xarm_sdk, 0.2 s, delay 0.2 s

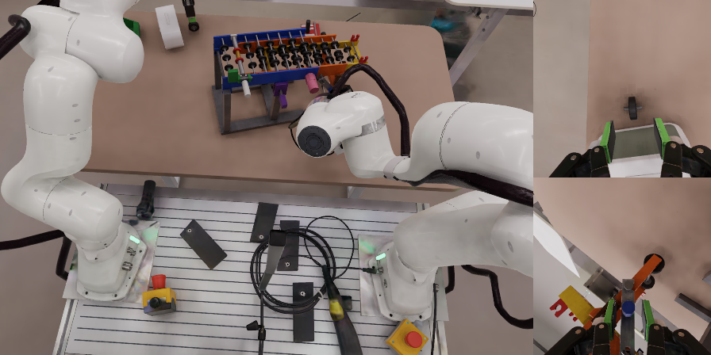R 387 -173 125, 77 -20 -60, -25 78 -57, 30. L 705 263 76, 0 0 -100, -97 -25 0, 46. Camera -258 -27 1010, 40 1 -92, 6 -100 1
right.set_servo_cartesian([387.2, -173.3, 125.0, -136.6, 33.8, -134.8])
right.set_gripper_position(308)
left.set_servo_cartesian([704.8, 263.5, 75.6, 179.9, 0.1, -75.8])
left.set_gripper_position(468)

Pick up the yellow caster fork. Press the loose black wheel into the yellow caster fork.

right.set_servo_cartesian([348.4, -176.6, 142.2, -143.1, 39.5, -147.9])
right.set_gripper_position(303)
left.set_servo_cartesian([704.7, 263.5, 75.6, 179.8, 0.1, -75.7])
left.set_gripper_position(465)
